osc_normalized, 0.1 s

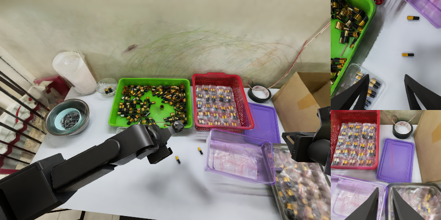R 371 -342 177, 66 -2 -75, -3 -100 0, 20. L 369 34 90, 21 -33 -92, -88 -46 -4, 55. Base. Camera 217 23 593, 50 1 -86, 0 -100 0

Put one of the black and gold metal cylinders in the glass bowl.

[0.000, 0.000, 0.000, 0.000, 0.000, 0.000, 0.57, -0.098, -0.113, -0.023, -0.065, 0.012, -0.025, -0.12, 0.000, 0.000, 0.000]
